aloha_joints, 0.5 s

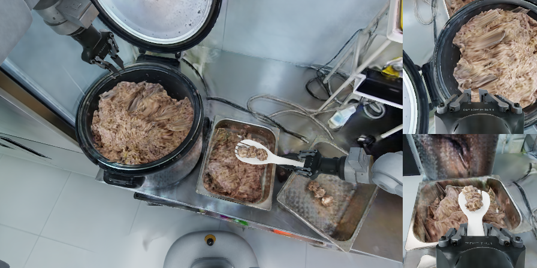R joints -90 -18 21 115 66 3 -29, 386 -227 163, 34 68 -65, 90 -44 1, 32. L joints 109 63 -53 -61 -59 -26 77, 595 261 388, 9 -20 -97, -83 52 -19, 16. Camera 180 52 876, 40 -1 -91, -4 -100 0
[1.904, 1.102, -0.926, -1.070, -1.035, -0.446, 1.341, 0.16, -1.576, -0.313, 0.368, 2.014, 1.159, 0.049, -0.510, 0.31]

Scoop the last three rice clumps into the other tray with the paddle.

[1.904, 1.102, -0.926, -1.070, -1.035, -0.446, 1.341, 0.16, -1.571, -0.292, 0.344, 2.023, 1.140, 0.066, -0.512, 0.00]
